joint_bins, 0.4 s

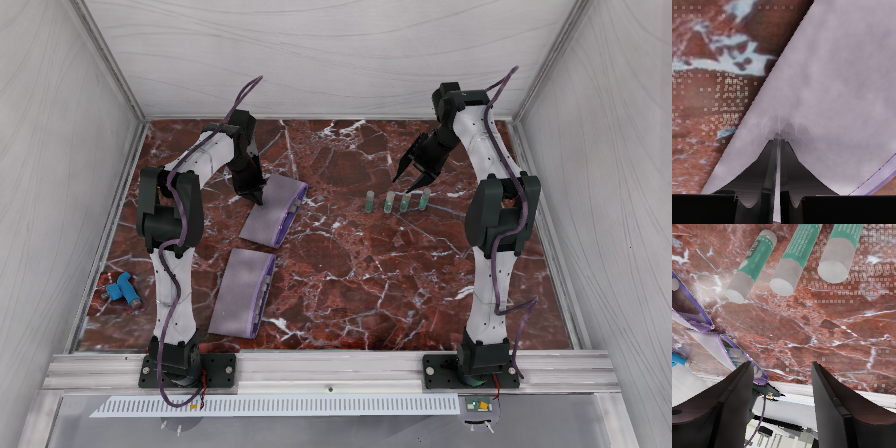R joints 6 127 122 -81 -22 40, 409 -176 144, 3 38 -93, -53 -78 -33, 36. L joints -12 128 103 -53 6 -23, 431 190 35, 17 -15 -97, 18 -97 18, 0. Camera -174 -3 941, 50 -1 -86, 0 -100 1

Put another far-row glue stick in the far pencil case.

109 146 139 124 124 161 103 128 128 128 128 128 128 0
